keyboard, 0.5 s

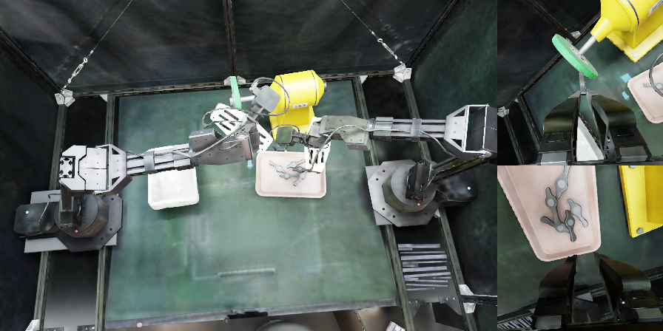R 178 941 351, 1 100 6, 17 -6 98, 24. L -37 784 398, -7 74 67, 81 43 -40, 8. Camera 1044, -1 95 32, 100 1 0

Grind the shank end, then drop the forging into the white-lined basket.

R> d2 f2 k3 e1 L> d3 f3 s1 i3 q3 x8
